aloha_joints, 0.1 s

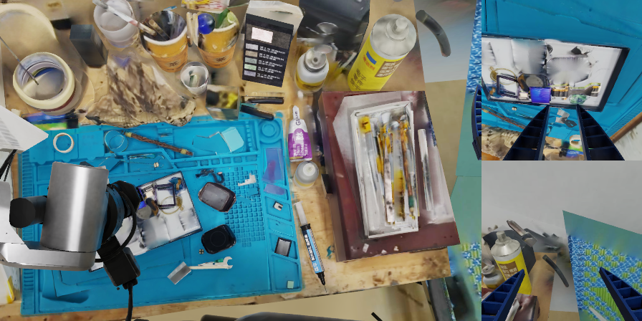R joints 10 -17 -26 -122 112 -46 47, 439 -325 247, 94 25 -24, 26 -97 3, 102. L joints -69 74 -103 -132 -136 -62 -33, 245 251 53, 13 8 -99, -54 84 0, 36. Camera 159 28 1027, 19 2 -98, 9 -100 0
[-1.211, 1.288, -1.793, -2.310, -2.378, -1.081, -0.584, 0.35, 0.182, -0.300, -0.456, -2.131, 1.957, -0.804, 0.815, 1.00]

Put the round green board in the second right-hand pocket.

[-1.129, 1.383, -1.758, -2.310, -2.432, -1.040, -0.464, 0.35, 0.182, -0.300, -0.456, -2.131, 1.957, -0.804, 0.815, 1.00]
